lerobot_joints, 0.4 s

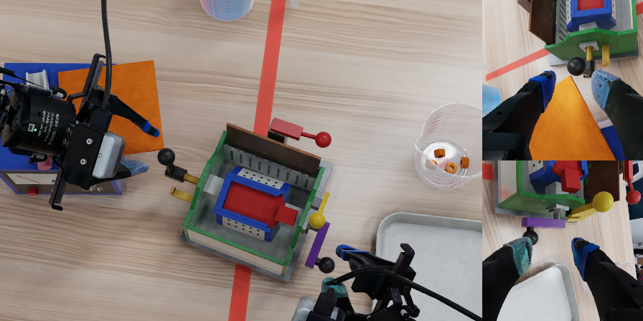R joints -15 51 -40 104 -23 -3 -11, 230 -100 107, 68 45 -58, 71 -20 67, 34. L joints -50 -41 76 50 20 -33 -53, 326 118 129, 11 -79 -61, -88 21 -43, 33. Camera 57 -20 913, 33 4 -94, 13 -99 0
{"right_j1.pos": -14.7, "right_j2.pos": 51.2, "right_j3.pos": -40.4, "right_j4.pos": 104.1, "right_j5.pos": -23.5, "right_j6.pos": -2.6, "right_j7.pos": -11.2, "right_grip.pos": 38, "left_j1.pos": -50.0, "left_j2.pos": -41.5, "left_j3.pos": 75.8, "left_j4.pos": 50.2, "left_j5.pos": 20.1, "left_j6.pos": -33.5, "left_j7.pos": -53.0, "left_grip.pos": 37}

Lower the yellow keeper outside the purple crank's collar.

{"right_j1.pos": -8.6, "right_j2.pos": 55.0, "right_j3.pos": -35.8, "right_j4.pos": 116.9, "right_j5.pos": -12.5, "right_j6.pos": 12.1, "right_j7.pos": -22.1, "right_grip.pos": 33, "left_j1.pos": -50.0, "left_j2.pos": -41.5, "left_j3.pos": 75.8, "left_j4.pos": 50.2, "left_j5.pos": 20.1, "left_j6.pos": -33.5, "left_j7.pos": -53.0, "left_grip.pos": 35}
